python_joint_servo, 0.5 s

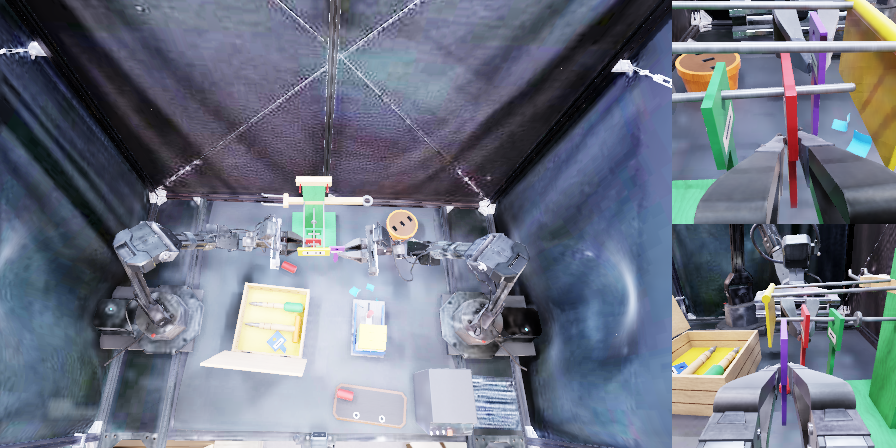R joints -44 14 46 -52 -65 28, 183 -48 156, -4 100 -8, 100 3 -6, 4. L joints 46 13 46 51 -62 -27, 205 53 150, 3 -99 -12, -100 -4 6, 4. Camera -228 18 1229, 42 -4 -91, 1 -100 5
right.servo_j([-0.764, 0.236, 0.796, -0.902, -1.133, 0.482])
right.gripper.move(0.004)
left.servo_j([0.800, 0.234, 0.794, 0.884, -1.083, -0.479])
left.gripper.move(0.004)

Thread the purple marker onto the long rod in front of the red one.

right.servo_j([-0.594, 0.252, 0.785, -0.719, -1.079, 0.415])
right.gripper.move(0.000)
left.servo_j([0.825, 0.253, 0.768, 0.917, -1.077, -0.494])
left.gripper.move(0.015)
